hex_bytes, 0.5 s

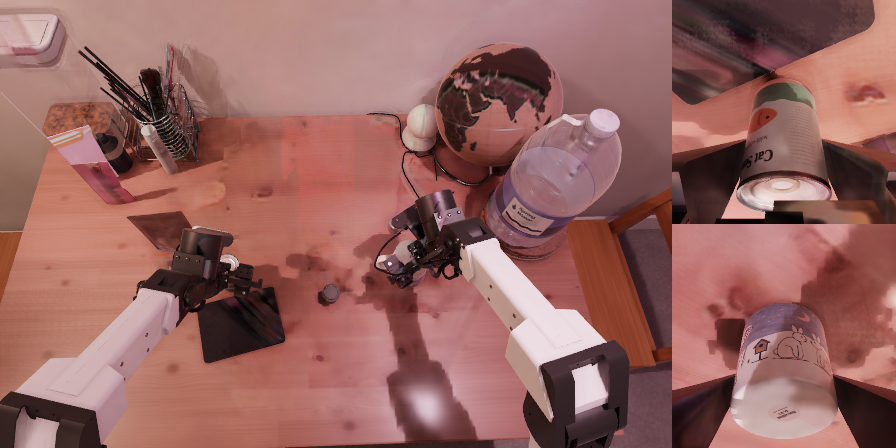R 157 803 307, -18 96 23, -82 -2 -57, 74. L -206 810 282, 8 90 44, -98 0 19, 53. Camera 865, 1 90 43, 100 -1 0

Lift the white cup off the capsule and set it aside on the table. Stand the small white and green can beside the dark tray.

80C7FA82A8088018139F27EB8037F08077E5801DC4
